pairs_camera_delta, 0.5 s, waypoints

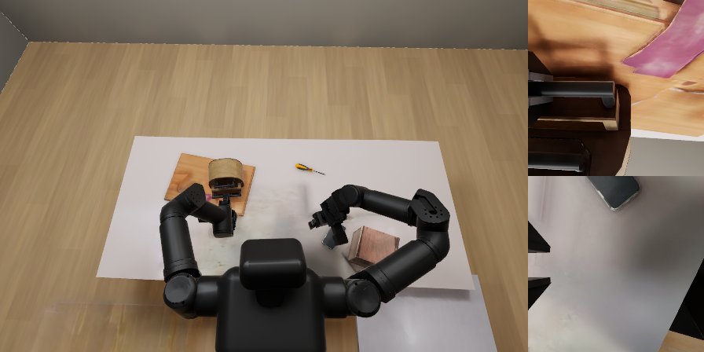R 222 219 1193, -27 46 85, -92 14 -37, 24. L -191 104 1383, -5 -55 83, -6 -83 -56, 14. Camera 1375, -2 -40 -92

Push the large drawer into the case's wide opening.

R: position x=+0 y=+0 z=+0 grip=+1 | L: position x=-1 y=-21 z=+8 rotation rx=+0.2 ry=+0.0 rz=+0.2 grip=-14
